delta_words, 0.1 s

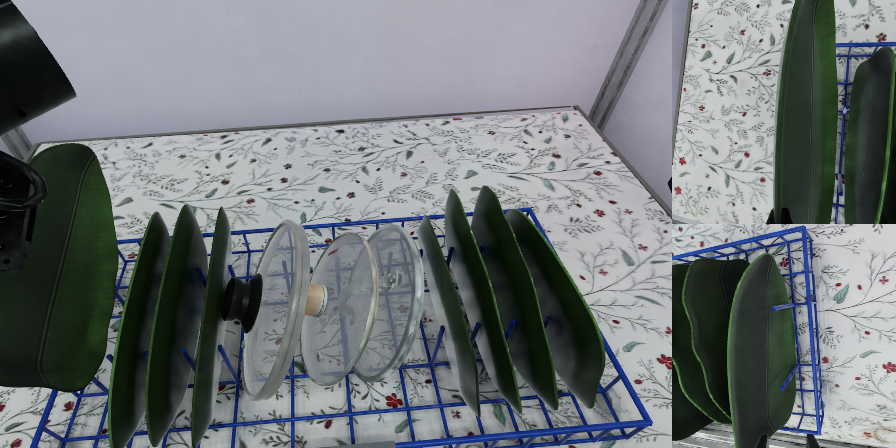R 289 239 260, -30 93 21, 95 31 -1, 19. L -268 232 205, -31 84 45, 95 27 16, 2. Camera 486, -3 73 69, 100 3 0

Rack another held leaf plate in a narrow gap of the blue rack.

R right 0 tipaway 0 open 1 L right 10 down 26 away 4 tipnear 9 cw 2 tipright 1 close 2
